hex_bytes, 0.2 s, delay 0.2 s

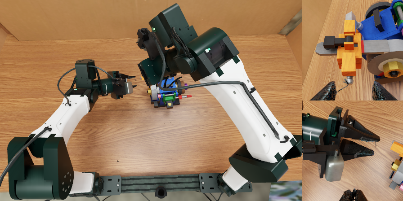R -15 448 265, -52 82 25, 75 29 60, 0. L -68 604 318, 85 37 38, 12 56 -82, 29. Camera 785, 1 93 37, 100 -1 0

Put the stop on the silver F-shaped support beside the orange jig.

800800800800800800FFF7CC8097D38067D97F9AD6
